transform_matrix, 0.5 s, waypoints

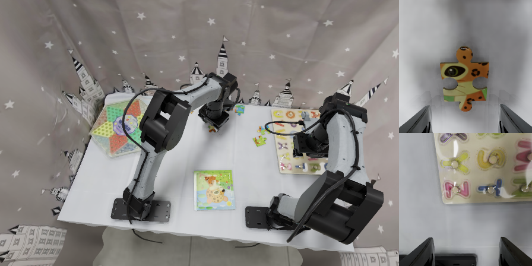R 190 -306 135, 0 0 -100, 0 -100 0, 54. L 345 -4 33, -1 1 -100, -61 -79 0, 55. Camera -120 20 827, 47 3 -88, 6 -100 0
right matrix: 1.000 0.004 0.000 0.190 0.004 -1.000 -0.003 -0.306 0.000 0.003 -1.000 0.135; gripper: 0.054
left matrix: 0.790 -0.612 -0.009 0.345 -0.612 -0.791 0.007 -0.004 -0.011 0.000 -1.000 0.033; gripper: 0.055

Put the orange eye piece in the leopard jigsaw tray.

right matrix: 1.000 0.004 0.000 0.190 0.004 -1.000 -0.002 -0.306 0.000 0.002 -1.000 0.135; gripper: 0.055
left matrix: 0.792 -0.611 -0.010 0.345 -0.611 -0.792 0.007 -0.004 -0.012 0.000 -1.000 0.011
